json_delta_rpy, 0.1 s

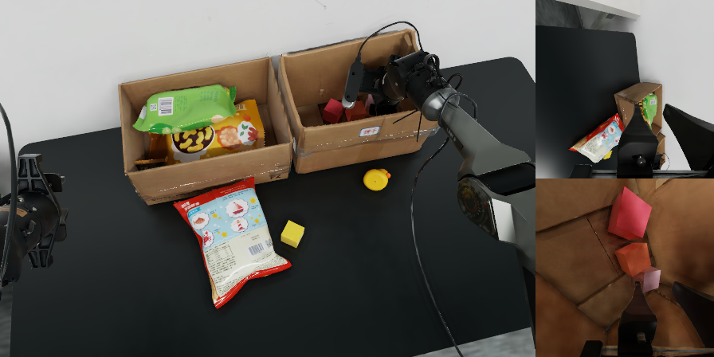R 608 -262 62, 44 -11 -89, 82 -36 45, 51. L 379 328 261, 66 2 -75, 75 -15 65, 39. Camera 90 75 800, 44 -8 -89, -17 -99 0

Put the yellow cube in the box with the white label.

{"right": {"position": {"x": 2.8, "y": 8.4, "z": 14.6}, "rotation": {"roll": 4.8, "pitch": -2.2, "yaw": -6.9}, "grip": 0.52}, "left": {"grip": 0.40}}
